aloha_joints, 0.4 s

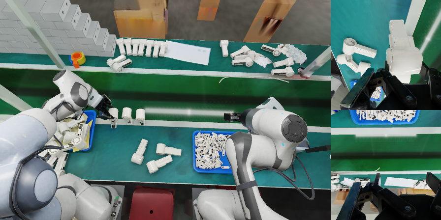R joints -1 -63 -8 -159 -4 127 -7, 355 -339 405, 50 2 -86, -2 100 1, 88. L joints -31 -13 39 -141 -19 123 99, 433 273 212, -5 -41 -91, 98 15 -12, 58. Camera 11 -21 1114, 45 0 -89, 3 -100 2
[-0.536, -0.235, 0.684, -2.458, -0.334, 2.144, 1.724, 0.66, -0.016, -1.099, -0.146, -2.769, -0.062, 2.208, -0.115, 1.00]

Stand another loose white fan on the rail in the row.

[-0.561, -0.012, 0.798, -2.363, -0.621, 2.109, 2.142, 0.21, -0.016, -1.099, -0.146, -2.769, -0.062, 2.208, -0.115, 1.00]
